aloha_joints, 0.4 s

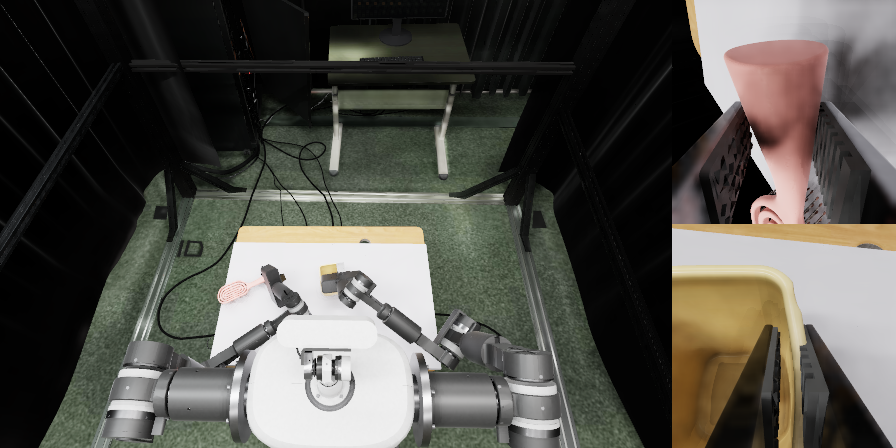R joints -65 96 36 -95 -16 82 46, 512 0 97, 70 10 -71, 14 -99 0, 7. L joints -92 -94 146 -94 51 99 12, 515 286 37, 59 48 -65, -60 -28 -75, 27. Camera -169 -39 1387, 57 4 -82, 3 -100 -3
[-1.610, -1.639, 2.551, -1.634, 0.882, 1.734, 0.212, 0.34, -1.143, 1.668, 0.633, -1.654, -0.276, 1.436, 0.808, 0.09]

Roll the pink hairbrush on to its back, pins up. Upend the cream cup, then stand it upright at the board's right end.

[-1.616, -1.658, 2.544, -1.685, 0.902, 1.771, 0.268, 0.00, -1.120, 1.674, 0.643, -1.704, -0.258, 1.499, 0.783, 0.00]
